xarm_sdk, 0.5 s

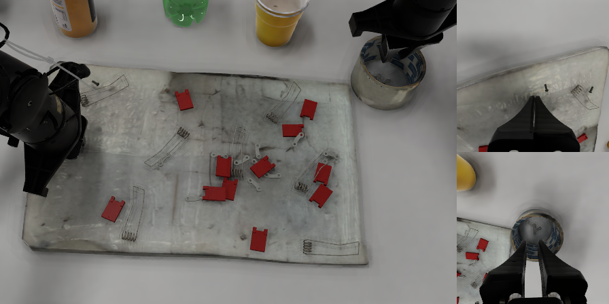R 456 -242 82, 9 1 -100, 17 -98 1, 14. L 341 142 27, 25 -12 -96, 94 -22 27, 0. Camera -3 4 710, 44 -6 -89, 0 -100 7
right.set_servo_cartesian([456.1, -242.4, 82.3, 179.7, -5.3, 10.1])
right.set_gripper_position(124)
left.set_servo_cartesian([340.8, 142.3, 27.2, 164.3, 3.1, 75.9])
left.set_gripper_position(0)

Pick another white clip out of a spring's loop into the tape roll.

right.set_servo_cartesian([375.2, -116.7, 67.5, 188.2, -0.9, -1.8])
right.set_gripper_position(118)
left.set_servo_cartesian([332.2, 148.1, 17.5, 166.6, 2.6, 76.1])
